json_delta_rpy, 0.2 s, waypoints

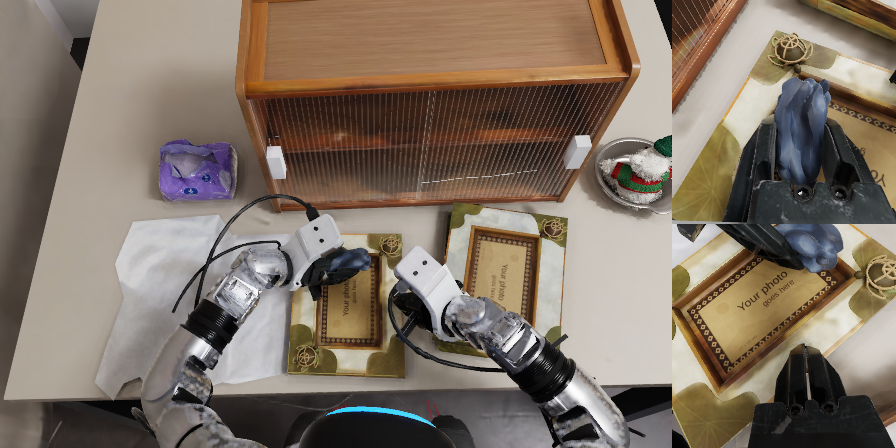R 287 -7 39, 37 61 -70, 86 -52 0, 0. L 342 71 39, 37 -72 -59, -89 -46 0, 28. Camera 2 5 860, 44 10 -89, 11 -99 -6

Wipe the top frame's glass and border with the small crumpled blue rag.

{"right": {"position": {"x": -3.3, "y": -2.3, "z": -5.8}, "rotation": {"roll": -0.9, "pitch": 1.5, "yaw": -0.2}}, "left": {"position": {"x": -31.0, "y": 2.5, "z": -1.8}, "rotation": {"roll": 0.6, "pitch": -0.2, "yaw": 0.6}, "grip": 0.00}}
